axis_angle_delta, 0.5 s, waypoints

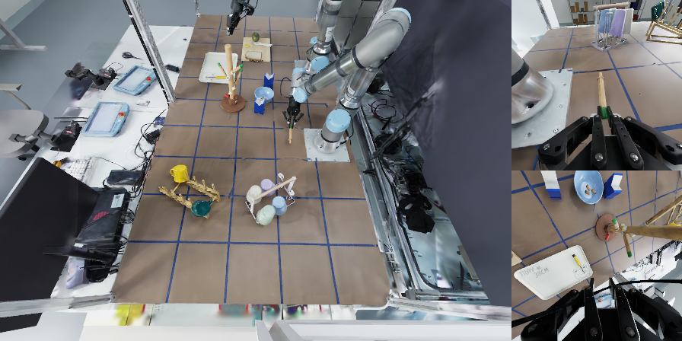R 604 -189 356, 36 24 -90, 32 88 36, 34. L 216 277 65, 8 72 -69, 99 -12 -1, 15. Camera 447 1137 1015, -2 -49 -87, -100 -1 3

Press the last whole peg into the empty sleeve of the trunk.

right position: 0.0 0.2 1.2; rotation: 0.21 -0.84 0.50 0.8; gripper: 3.4
left position: 0.0 -0.1 0.4; rotation: -0.15 -0.46 -0.88 0.4; gripper: 0.0
